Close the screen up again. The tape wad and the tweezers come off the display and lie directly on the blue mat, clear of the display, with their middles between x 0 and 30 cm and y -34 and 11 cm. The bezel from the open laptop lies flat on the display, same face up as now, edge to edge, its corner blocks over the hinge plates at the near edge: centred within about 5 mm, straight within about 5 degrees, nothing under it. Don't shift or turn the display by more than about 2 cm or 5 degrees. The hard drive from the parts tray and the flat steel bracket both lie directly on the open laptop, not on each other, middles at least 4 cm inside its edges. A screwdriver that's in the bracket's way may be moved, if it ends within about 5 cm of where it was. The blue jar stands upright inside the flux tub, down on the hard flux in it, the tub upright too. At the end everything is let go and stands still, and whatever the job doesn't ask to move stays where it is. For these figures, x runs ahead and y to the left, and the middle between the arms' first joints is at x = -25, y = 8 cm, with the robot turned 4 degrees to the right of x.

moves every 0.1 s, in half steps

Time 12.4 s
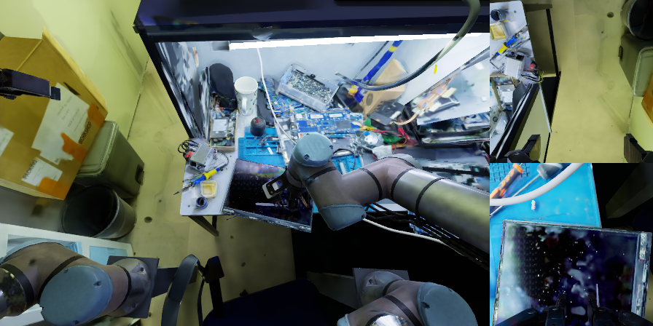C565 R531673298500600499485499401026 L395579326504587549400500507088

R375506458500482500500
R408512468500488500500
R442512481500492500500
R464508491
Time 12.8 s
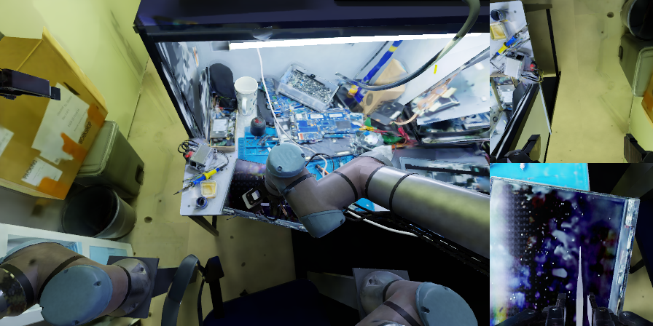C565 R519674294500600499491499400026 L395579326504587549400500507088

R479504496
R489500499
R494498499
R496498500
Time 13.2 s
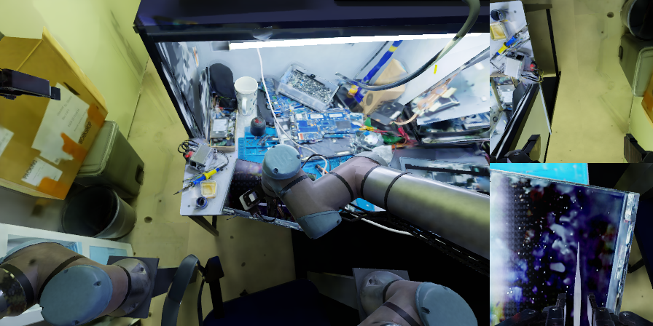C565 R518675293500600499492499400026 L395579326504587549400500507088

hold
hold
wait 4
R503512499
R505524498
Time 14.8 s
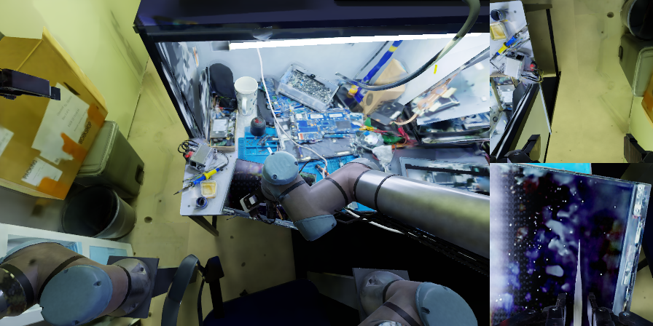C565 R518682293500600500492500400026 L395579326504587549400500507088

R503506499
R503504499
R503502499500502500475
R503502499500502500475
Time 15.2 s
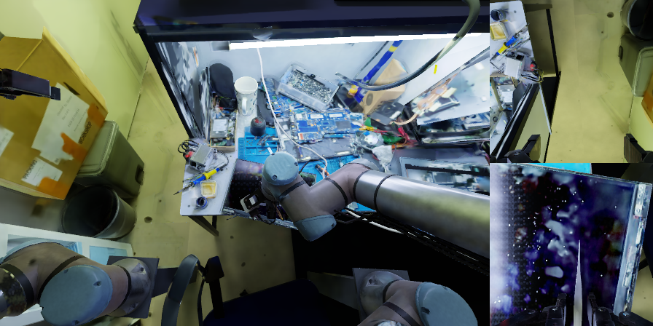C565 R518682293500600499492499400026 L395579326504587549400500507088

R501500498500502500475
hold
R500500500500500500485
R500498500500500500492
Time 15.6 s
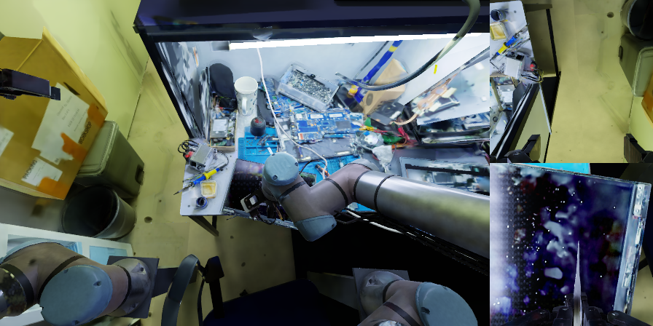C565 R518682293500600499491499400009 L395579326504587549400500507088

R500498500500500500492
R500498500500500500492
R500490500
R500480500
R499462502
R498446504
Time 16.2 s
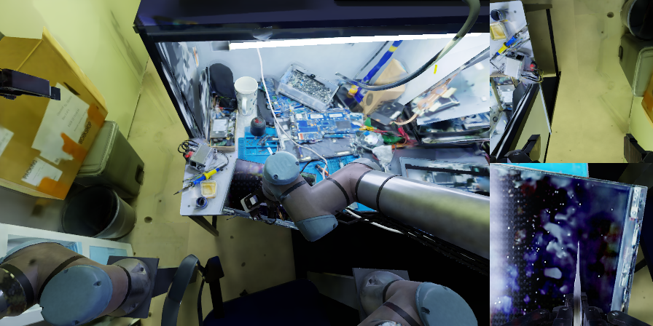C565 R518681293500600499491499400009 L395579326504587549400500507088

R498446504
R499452502
R499466502
R499478502
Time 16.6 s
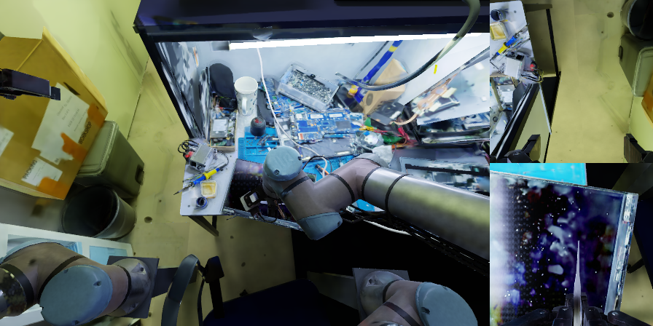C565 R518675293500600499491499400009 L395579326504587549400500507088

R499488502
R499494502
R499496502
hold
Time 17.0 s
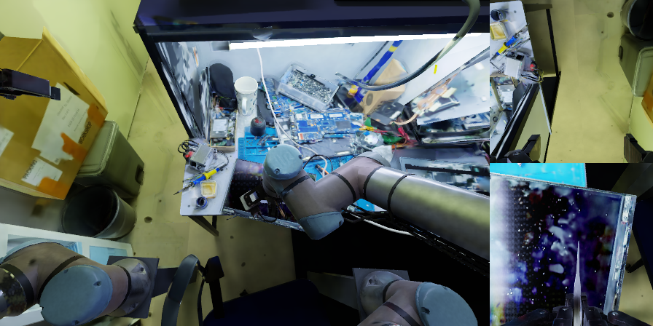C565 R518673293500600499491499400009 L395579326504587549400500507088

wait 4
R512498504
R523494507
R560486520500512500492
R594480528500524500492
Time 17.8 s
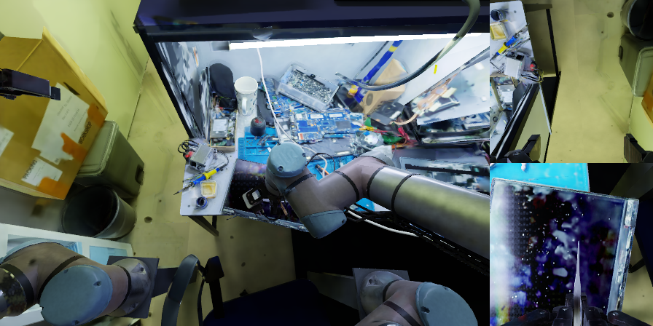C565 R520673294500600500491500400009 L395579326504587549400500507088

R636482541500554500492
R669486552500582500492
R691492558500604500492
R705498561500618500492
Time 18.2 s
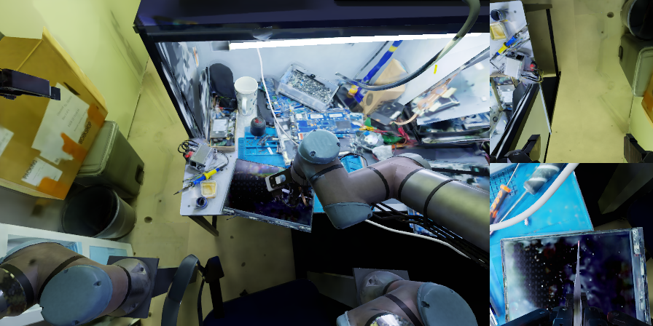C565 R539670301500600500462500408009 L395579326504587549400500507088

R711500562500624500492
R716502562500628500492
R716502562500630500492
R717502563500630500492
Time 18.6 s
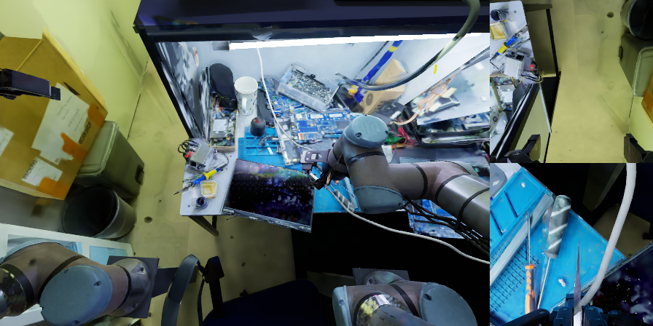C565 R562670308500600500424500434009 L395579326504587549400500507088

R709504561500628500492
R701506559499624502492
R675528550499596502492
R651548547500568500492
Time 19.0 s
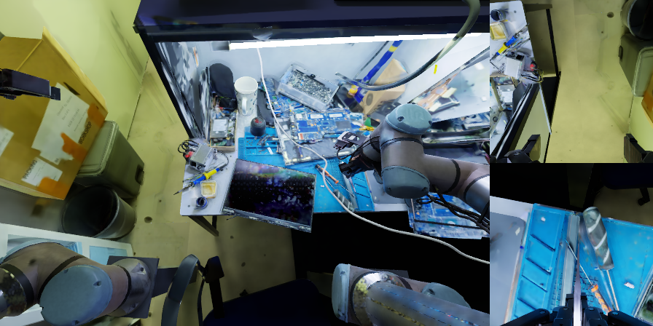C565 R589672317500600500401500485009 L395579326504587549400500507088

R613560534500540500492
R582564524500522500492
R552560513498510499492
R531556505
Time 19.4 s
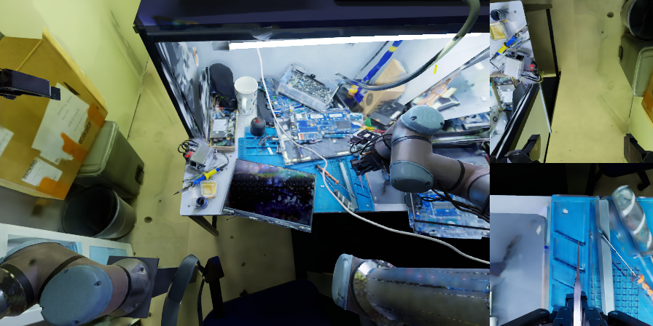C565 R600679321500600500400500498009 L395579326504587549400500507088

R515546501
R507536499
R504524497
R501514498
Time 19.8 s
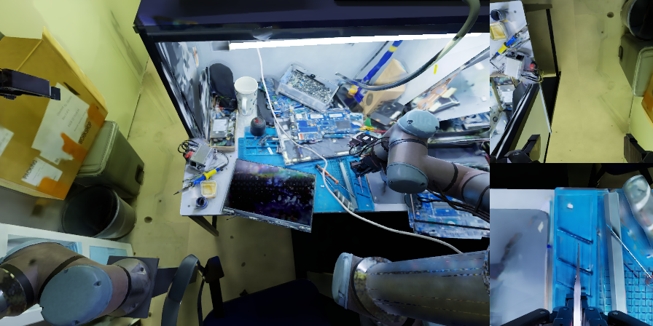C565 R602683321500600500400500499009 L395579326504587549400500507088

R501508498500500500514
R499506497500500500514
R499504497500500500514
R499502497500500500514
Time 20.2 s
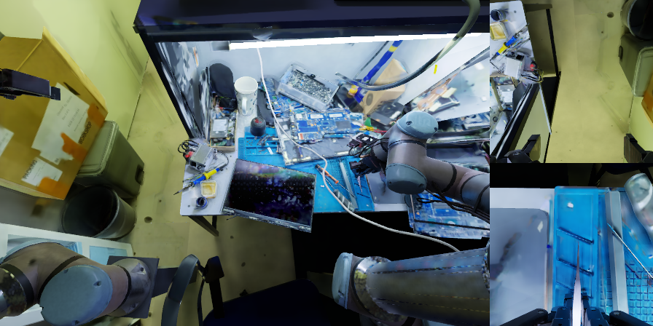C565 R602684321500600500400500499017 L395579326504587549400500507088

R499502497499500502511
hold
hold
hold
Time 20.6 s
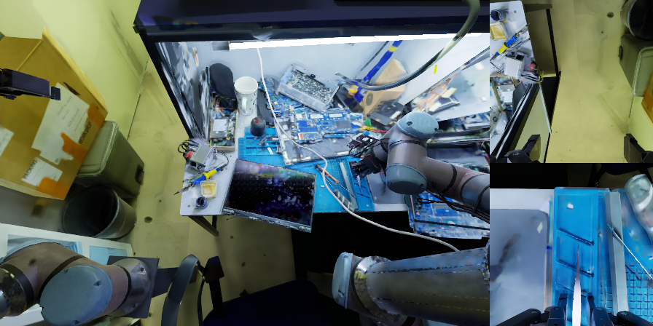C565 R602684321500600500400500499023 L395579326504587549400500507088

hold
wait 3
R501484503
R501470503
R498432504
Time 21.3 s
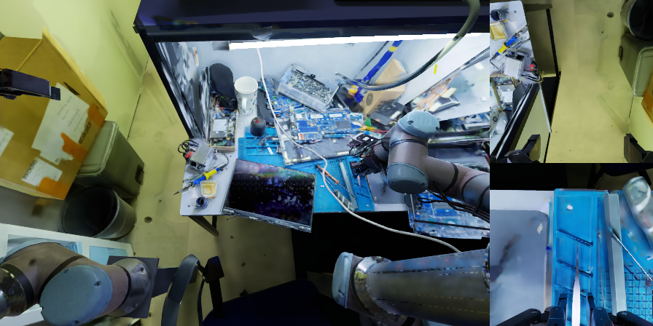C565 R602683320499600499400499499023 L395579326504587549400500507088

R494402503
R464396513501496498500
R437402521501492498500
R388428539501486498500
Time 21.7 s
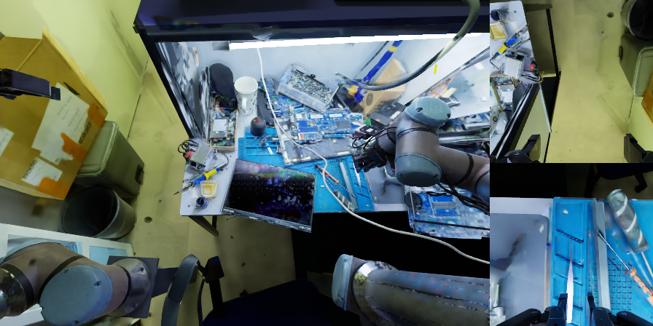C565 R598672322499600500400499497023 L395579326504587549400500507088

R349454552501482498500
R317474563500478500500
R296488568500476500500
R285496571500474500500
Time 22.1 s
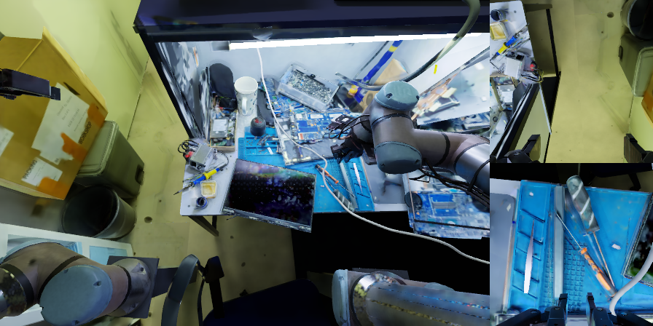C565 R579667329500600500401500489023 L395579326504587549400500507088

R277498574500474500500
R274500575500474500500
R274502575500474500500
R281508571500474500500
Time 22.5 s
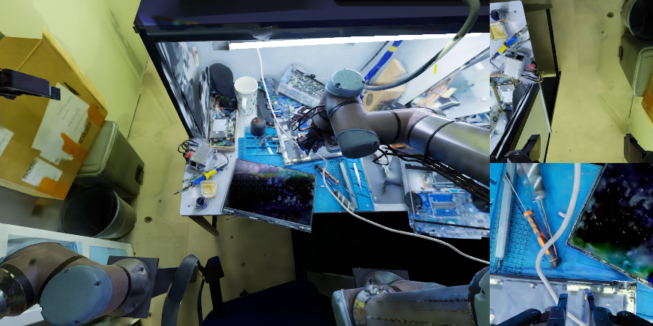C565 R552667339500600500402500478023 L395579326504587549400500507088

R289514569500476500500
R318532559500482500500
R346548549500488500500
R388550534500492500500
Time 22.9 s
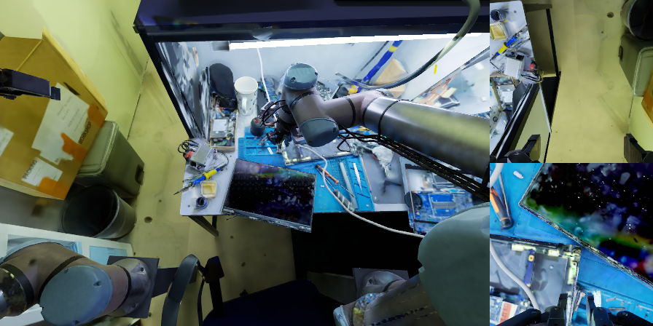C565 R530670346500600500405500470023 L395579326504587549400500507088

R420548524
R451536515
R471522508
R485512503
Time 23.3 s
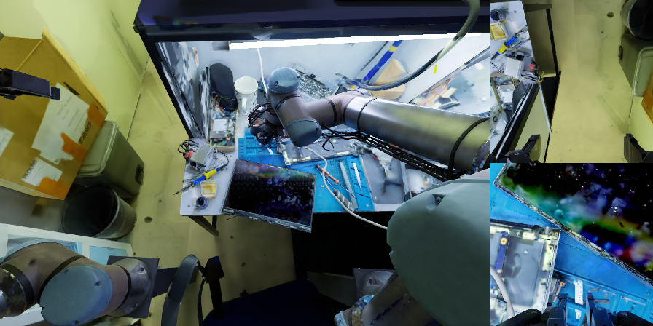C565 R523675348500600500405500469023 L395579326504587549400500507088

R492506503
R496504500
hold
hold
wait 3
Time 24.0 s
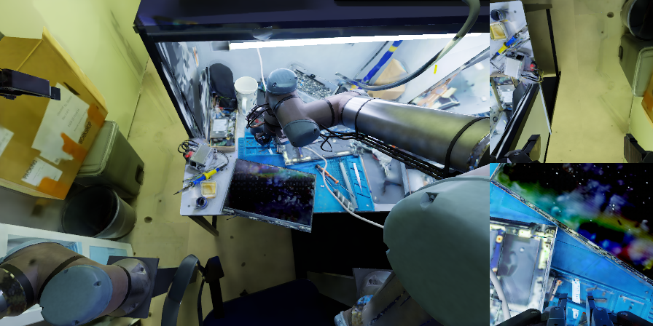C565 R522675349500600500405500469023 L395579326504587549400500507088

hold
R501514498
R501526498500496500500
R501540498
R501550498
R501550498
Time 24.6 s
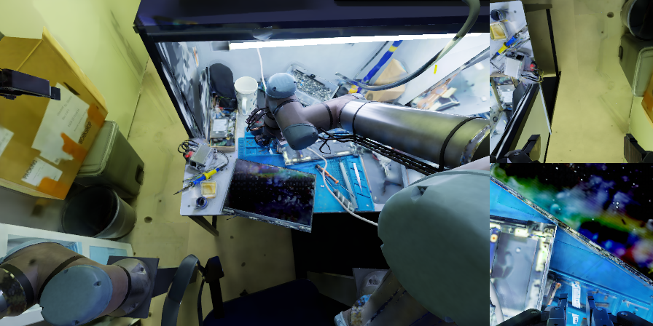C565 R522678349500600500405500468023 L395579326504587549400500507088

R501546498
R501534498
R501524498
R500514500
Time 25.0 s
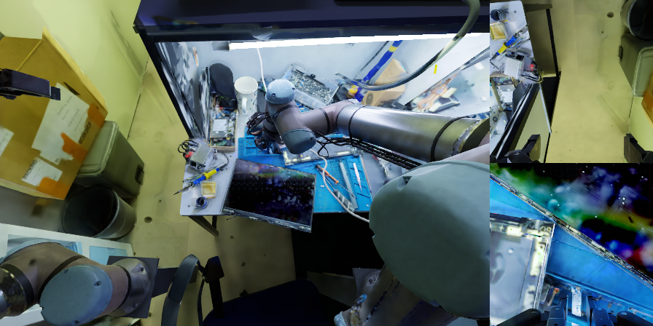C565 R522684348500600500406500467023 L395579326504587549400500507088

R500510500
R500506500
R500506500
R500504500
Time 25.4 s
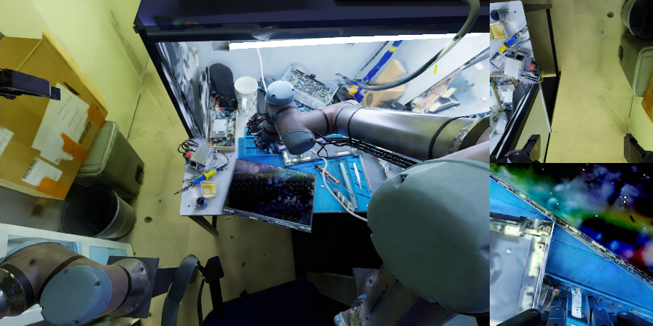C565 R522685348500600500406500467023 L395579326504587549400500507088

hold
R501502498500498500478
R501502498500498500478
R501502498498498499478
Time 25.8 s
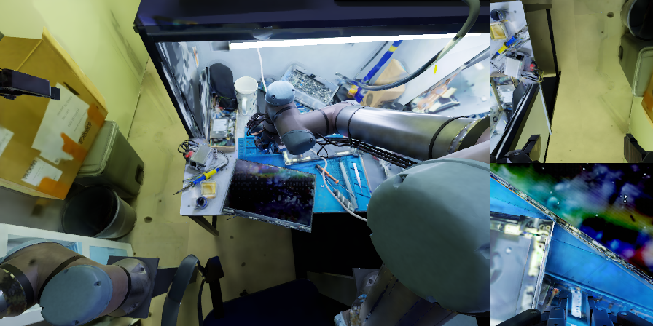C565 R522685348499600500406500467018 L395579326504587549400500507088

hold
R503502499498500499487
R503502499498500499491
R503502499500500500491
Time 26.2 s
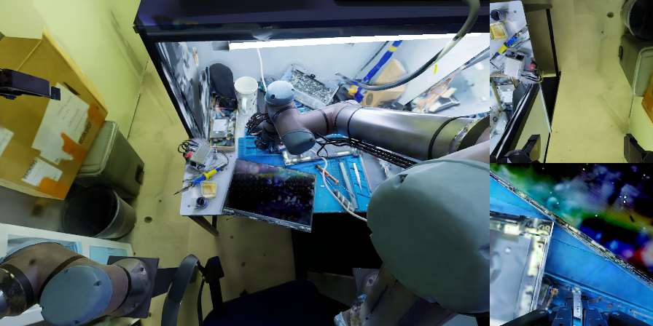C565 R522685348500600500406500466009 L395579326504587549400500507088

R503502499500500500491
R503502499
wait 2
R503502499
R503488499
R503474499
R503444499
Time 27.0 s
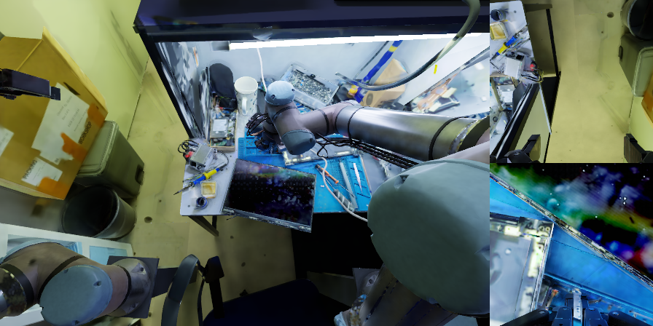C565 R522684348500600500406500466009 L395579326504587549400500507088

R502414501
R501412503
R501420503
R501444503
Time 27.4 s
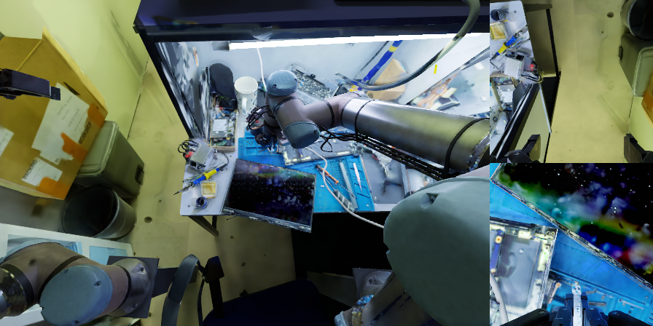C565 R522675348500600500406500466009 L395579326504587549400500507088

R501464503
R501478503
R501486503
R501492503
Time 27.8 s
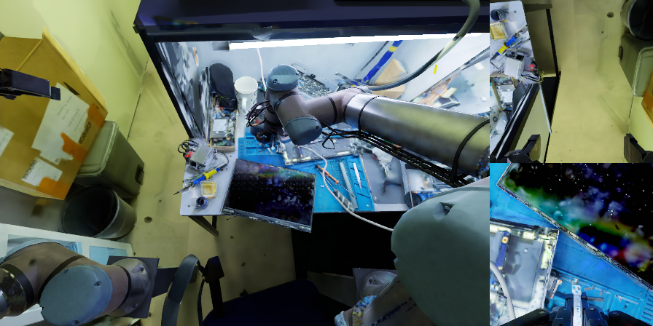C565 R522672348500600500406500466009 L395579326504587549400500507088

R501496503
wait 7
R501504498
hold
hold
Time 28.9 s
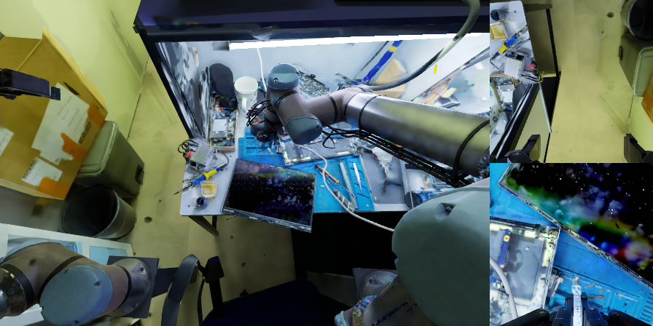C565 R522671348500600500406500466009 L395579326504587549400500507088

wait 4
R511498497
R524496492
R560494479500508500491
R590490470500514500491
R631490455502534501491
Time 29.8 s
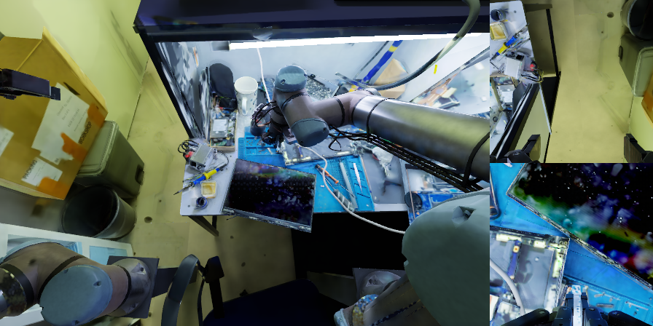C565 R528671346500600499405500469009 L395579326504587549400500507088

R662492444502550501491
R684494436503564499491
R696496430504572500491
R702498427504576500491
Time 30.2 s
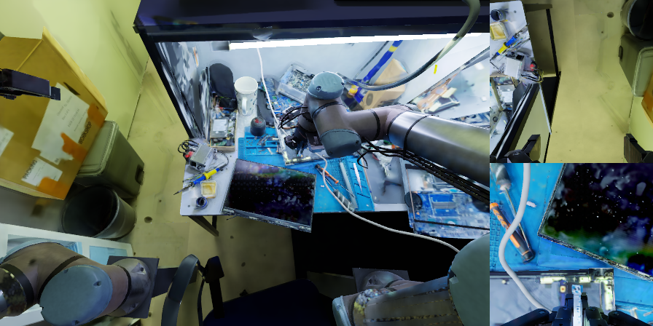C565 R546671340500600500401500488009 L395579326504587549400500507088

R706498424504578500491
R706498424504578502491
R708498425504578502491
R708498425504578502491
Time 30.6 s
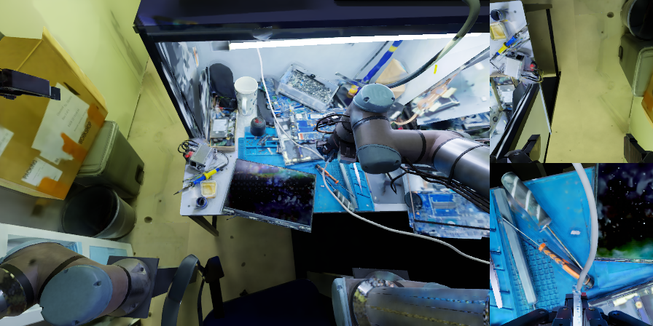C565 R571670331500600502402499521009 L395579326504587549400500507088

R706498424504578502491
R706498424502580501491
R706500424502580501491
R706500424502580501491
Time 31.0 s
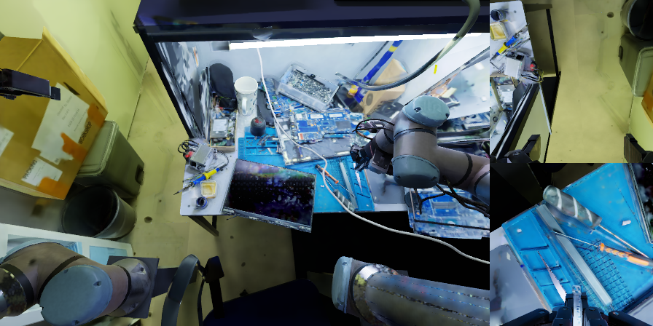C565 R597670322500600503414499551009 L395579326504587549400500507088

R706500424504580502491
R709500423504580500491
R709498423504580500491
R709498423504580500491
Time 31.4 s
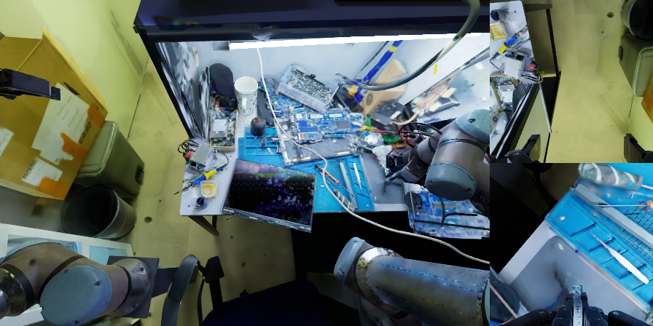C565 R622670313501600504436498576009 L395579326504587549400500507088

R709498423503580499491
R709498423502578501491
R709498423502578501491
R701498429504574502491
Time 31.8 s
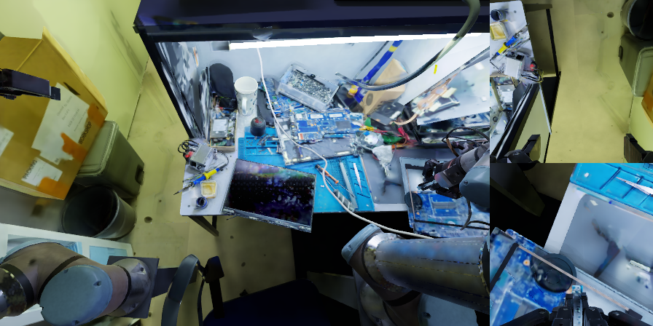C565 R650671303502600504468497595009 L395579326504587549400500507088

R691498432504572500491
R665506442503560499491
R643514450503550499491
R608526461503534499491
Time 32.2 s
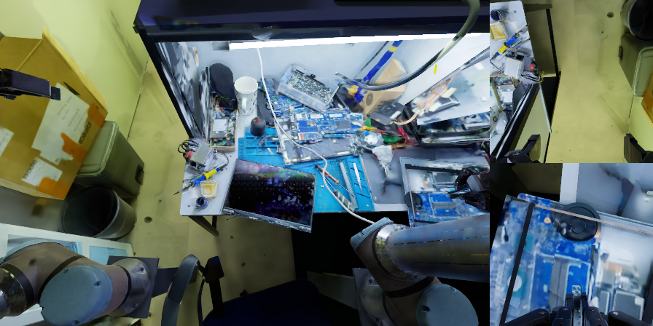C565 R670671296503600505493495600009 L395579326504587549400500507088

R580538472500520500491
R551542484500510500491
R531544492
R518536496
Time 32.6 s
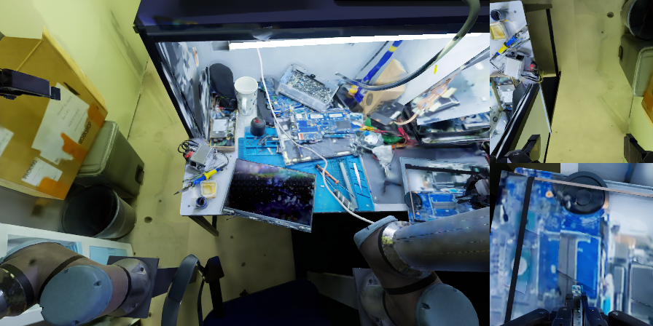C565 R677676293503600505500495600009 L395579326504587549400500507088

R510528498
R504520500
R503512499
R502506501500500500517
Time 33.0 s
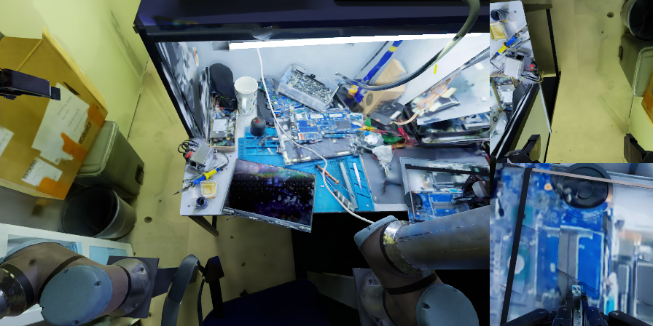C565 R678679293503600505500495600009 L395579326504587549400500507088

R500502500500500500517
R500502500500500500517
R500500500500500500517
R500500500500500500513
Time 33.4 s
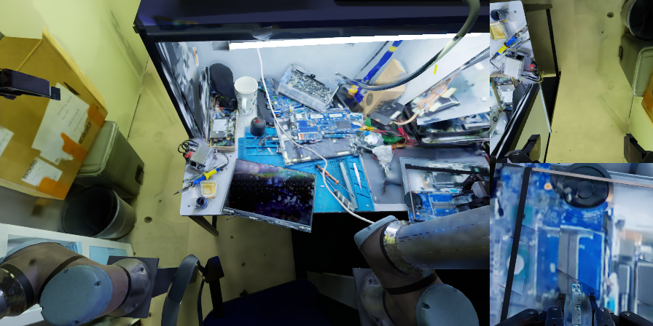C565 R678679293503600505500495600026 L395579326504587549400500507088

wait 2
R500490500
R502478501
R503456513
R508434524501502498500
